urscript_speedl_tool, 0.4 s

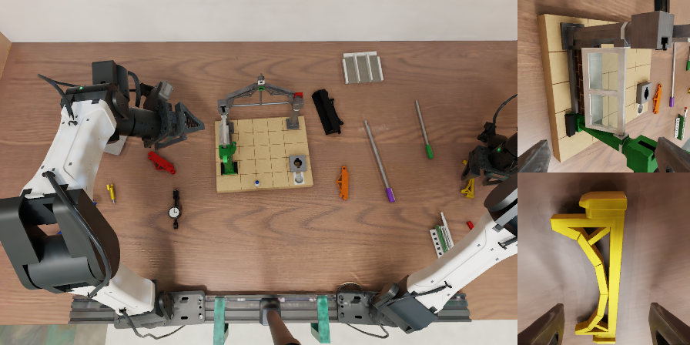R 568 758 248, -4 98 -18, 96 -1 -29, 52. L -153 631 320, 68 70 21, 71 -70 5, 66. Camera 784, 0 94 33, 100 0 0

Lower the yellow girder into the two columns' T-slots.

speedl(in_tool([-0.006, -0.002, -0.006, 0.00, 0.00, 0.00]), a=5) # right
rq_move(111) # right
speedl(in_tool([0.000, 0.000, 0.000, 0.00, 0.00, 0.00]), a=5) # left
rq_move(72) # left
